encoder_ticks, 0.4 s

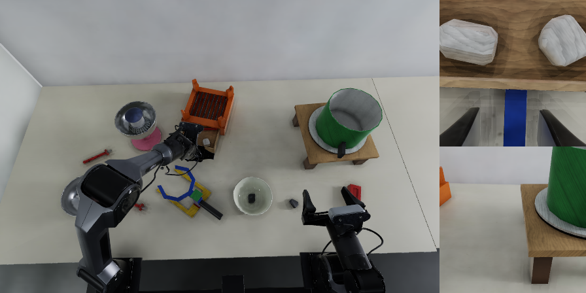R joints 5 2 -2 1 20 -1, 178 -287 187, 96 6 -28, 6 -100 -1, 100. L joints -31 119 -70 11 27 -26, 384 89 27, 33 -8 -94, -26 -97 -1, 37. Camera -1 -2 857, 44 0 -90, -2 -100 -1
2101,2076,2030,2062,2279,2042,100,1695,3400,1252,2176,2358,1748,37

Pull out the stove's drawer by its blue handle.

2101,2076,2030,2062,2279,2042,100,1695,3406,1240,2170,2357,1752,0
